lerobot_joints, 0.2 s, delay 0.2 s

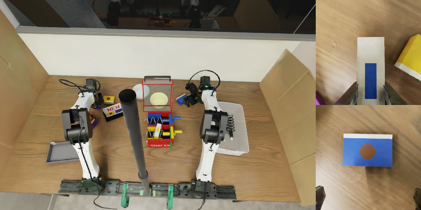R joints -4 130 108 -44 -19 -38, 536 -241 79, 39 30 -87, 60 -80 -1, 92. L joints 10 122 93 -35 -8 -16, 493 367 61, 38 23 -90, 48 -88 -2, 24. Camera -112 -36 1008, 54 0 -84, 3 -100 2
{"right_j1.pos": -4.5, "right_j2.pos": 129.5, "right_j3.pos": 107.5, "right_j4.pos": -44.3, "right_j5.pos": -19.0, "right_j6.pos": -37.8, "right_grip.pos": 99, "left_j1.pos": 9.8, "left_j2.pos": 122.3, "left_j3.pos": 92.8, "left_j4.pos": -34.8, "left_j5.pos": -8.3, "left_j6.pos": -15.7, "left_grip.pos": 26}

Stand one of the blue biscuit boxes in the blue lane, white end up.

{"right_j1.pos": -4.5, "right_j2.pos": 129.5, "right_j3.pos": 107.5, "right_j4.pos": -44.3, "right_j5.pos": -19.0, "right_j6.pos": -37.8, "right_grip.pos": 100, "left_j1.pos": 0.2, "left_j2.pos": 109.4, "left_j3.pos": 96.0, "left_j4.pos": -48.0, "left_j5.pos": -13.4, "left_j6.pos": -23.3, "left_grip.pos": 0}
